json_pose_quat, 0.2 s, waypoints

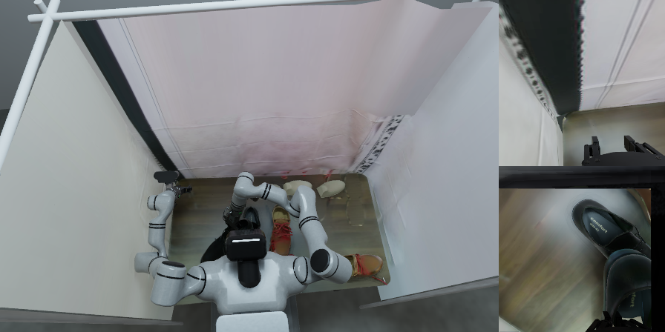R 244 70 180, -20 23 -95, -77 -64 0, 8. L 470 280 152, 55 -9 -83, -15 -99 1, 42. Camera -141 -5 1459, 47 -2 -88, -8 -100 -2
{"right": {"position": [0.244, 0.070, 0.180], "rotation": [0.064, -0.894, 0.420, 0.140], "gripper": 0.008}, "left": {"position": [0.470, 0.280, 0.152], "rotation": [0.025, 0.955, -0.070, 0.288], "gripper": 0.042}}

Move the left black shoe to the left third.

{"right": {"position": [0.233, 0.101, 0.180], "rotation": [0.073, -0.877, 0.455, 0.139], "gripper": 0.000}, "left": {"position": [0.470, 0.280, 0.151], "rotation": [0.024, 0.955, -0.070, 0.289], "gripper": 0.041}}
